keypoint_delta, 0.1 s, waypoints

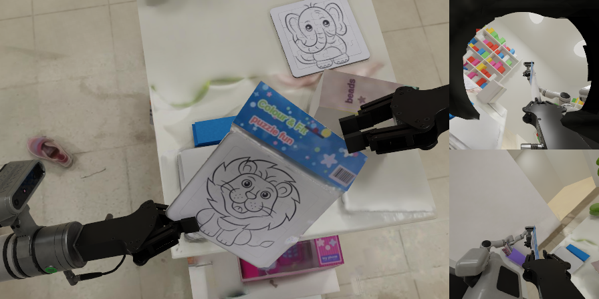R 130 468 167, -93 31 -19, 7 66 75, 30. L -38 568 94, 96 -25 14, -6 -66 -75, 3. Camera 749, 0 95 30, 100 0 0

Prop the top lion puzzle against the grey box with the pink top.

R482507495499499498501505506 L500500500500502504499496498
